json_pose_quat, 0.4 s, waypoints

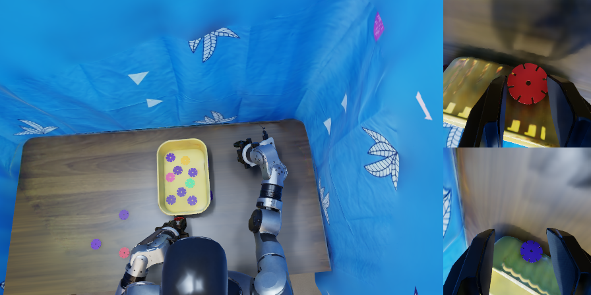R 405 -91 70, 37 40 -84, -86 -20 -47, 38. L 197 100 32, 53 -16 -83, -8 97 -24, 30. Camera 75 -44 1091, 32 0 -95, -4 -100 -1
{"right": {"position": [0.405, -0.091, 0.070], "rotation": [0.282, -0.774, 0.566, -0.031], "gripper": 0.038}, "left": {"position": [0.197, 0.100, 0.032], "rotation": [0.268, -0.072, 0.955, -0.105], "gripper": 0.030}}

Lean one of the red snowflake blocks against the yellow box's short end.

{"left": {"position": [0.204, 0.102, 0.023], "rotation": [0.269, -0.074, 0.955, -0.098], "gripper": 0.025}}
